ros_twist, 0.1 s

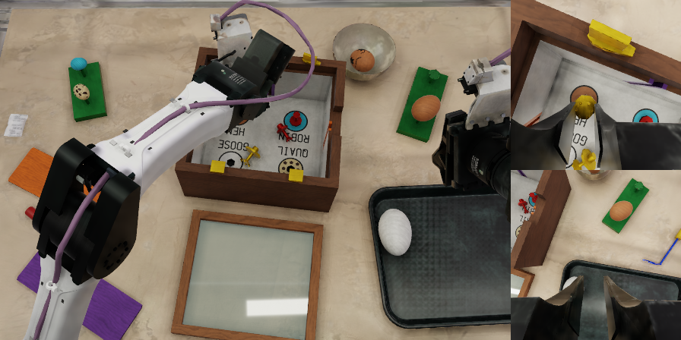R 306 -276 201, 73 16 -67, 22 -98 1, 25. L 477 31 74, 67 13 -73, 22 -97 2, 22. Camera 0 2 855, 40 0 -92, -1 -100 0

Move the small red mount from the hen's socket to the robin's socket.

right_twist: {linear: {x: 0.000, y: 0.000, z: 0.000}, angular: {x: 0.00, y: 0.00, z: 0.00}}
right_gripper: {position: 0.026}
left_twist: {linear: {x: 0.001, y: 0.000, z: 0.006}, angular: {x: 0.00, y: 0.00, z: 0.00}}
left_gripper: {position: 0.011}
